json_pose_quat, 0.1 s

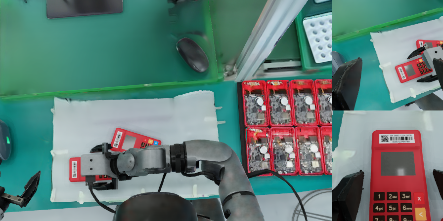R 169 179 17, 1 71 -70, 100 -1 0, 79. L 160 285 238, 74 -29 -61, -34 -94 5, 80. Camera 98 -5 939, 22 -1 -97, -7 -100 0
{"right": {"position": [0.169, 0.179, 0.017], "rotation": [0.271, -0.655, -0.650, -0.275], "gripper": 0.079}, "left": {"position": [0.160, 0.285, 0.238], "rotation": [0.096, 0.886, -0.144, 0.431], "gripper": 0.080}}

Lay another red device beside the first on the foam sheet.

{"right": {"position": [0.167, 0.178, 0.016], "rotation": [0.270, -0.655, -0.651, -0.272], "gripper": 0.080}}
